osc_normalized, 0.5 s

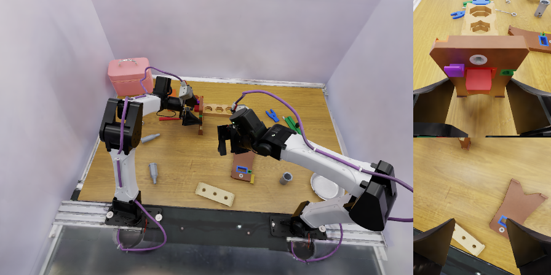R 238 -40 163, 56 36 -75, 35 -92 -18, 86. L 422 86 114, 1 -98 -18, -100 -1 0, 82. Camera -171 36 843, 54 2 -84, 6 -100 2

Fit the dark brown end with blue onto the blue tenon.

[-0.184, -0.106, -0.303, -0.126, -0.019, -0.336, -0.99, 0.000, 0.000, 0.005, -0.001, 0.000, -0.006, 0.07]
